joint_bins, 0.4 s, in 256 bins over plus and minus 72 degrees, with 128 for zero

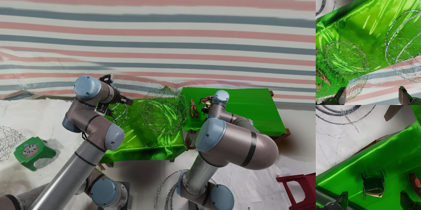R joints 70 -78 123 -144 -91 10, 523 -325 56, 16 -8 -98, 49 87 1, 87. L joints 60 -124 115 -110 -84 -8, 398 222 396, 48 -17 -86, 34 94 0, 87. Camera -88 26 1076, 56 2 -83, 5 -100 1

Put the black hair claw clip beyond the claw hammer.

128 129 128 126 128 126 253 128 128 128 128 128 128 255
